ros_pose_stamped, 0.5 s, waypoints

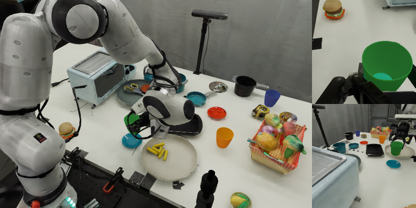R 422 -40 135, 10 78 -62, 99 -10 3, 67. Camera -200 -504 891, 67 37 -64, 49 -87 0
pose: {position: {x: 0.4219, y: -0.0403, z: 0.1355}, orientation: {x: -0.666, y: -0.607, z: -0.330, w: 0.281}}
gripper: {position: 0.0670}

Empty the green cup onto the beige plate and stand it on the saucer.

pose: {position: {x: 0.4186, y: -0.0273, z: 0.0822}, orientation: {x: -0.632, y: -0.591, z: -0.366, w: 0.344}}
gripper: {position: 0.0271}
